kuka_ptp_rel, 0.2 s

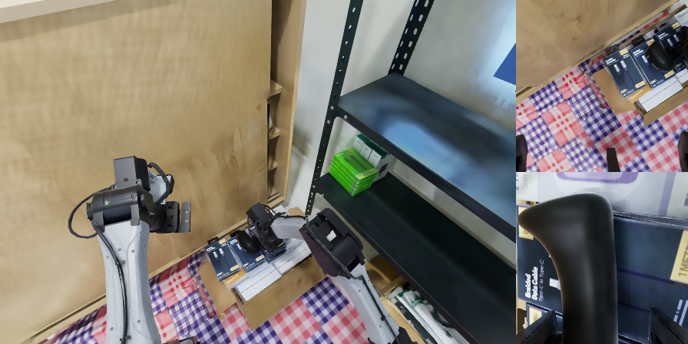R joints 38 140 91 -21 9 88, 418 39 302, 36 7 -93, -73 -60 -32, 60. L joints 12 77 98 -85 6 11, 272 291 688, 44 -1 -90, 0 -100 1, 98. Camera -90 72 1264, 66 -1 -75, -4 -100 -2

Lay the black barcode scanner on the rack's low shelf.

R: PTP_REL {A1 -0.04, A2 1.13, A3 0.81, A4 0.31, A5 -0.02, A6 -0.03}
R: GRIP(59.6)
